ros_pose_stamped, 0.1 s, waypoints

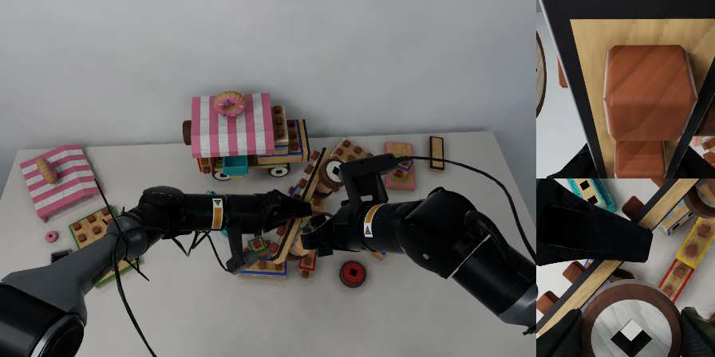R 271 -83 251, 41 35 -84, 32 -92 -22, 51. L 324 -52 201, 10 -95 -30, 18 32 -93, 31. Camera 14 15 800, 54 -3 -84, -5 -100 0
right_pose: {position: {x: 0.2714, y: -0.0827, z: 0.2510}, orientation: {x: -0.951, y: -0.130, z: -0.237, w: 0.150}}
right_gripper: {position: 0.0510}
left_pose: {position: {x: 0.3243, y: -0.0521, z: 0.2007}, orientation: {x: 0.044, y: 0.806, z: -0.582, w: 0.095}}
left_gripper: {position: 0.0310}

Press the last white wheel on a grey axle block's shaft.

right_pose: {position: {x: 0.2661, y: -0.0699, z: 0.2486}, orientation: {x: -0.944, y: -0.144, z: -0.247, w: 0.166}}
right_gripper: {position: 0.0104}
left_pose: {position: {x: 0.3239, y: -0.0524, z: 0.2004}, orientation: {x: 0.045, y: 0.806, z: -0.582, w: 0.095}}
left_gripper: {position: 0.0000}
